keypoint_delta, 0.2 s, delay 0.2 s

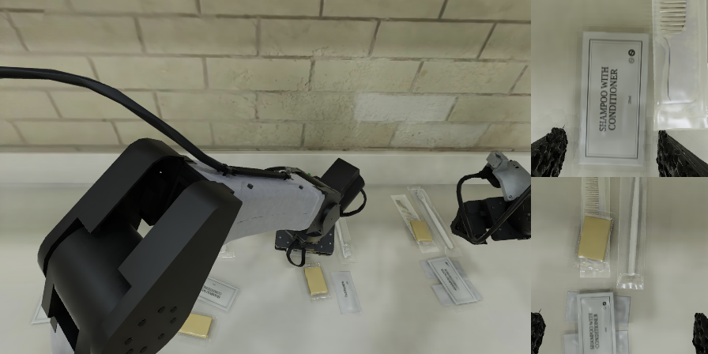R 401 424 333, -3 88 47, 99 -3 11, 94. L 89 518 360, 4 91 42, 99 1 -12, 58. Camera 548, 2 69 73, 100 -3 0

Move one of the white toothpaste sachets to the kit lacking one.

R491532448484499485491508499 L502502504502499504493499503
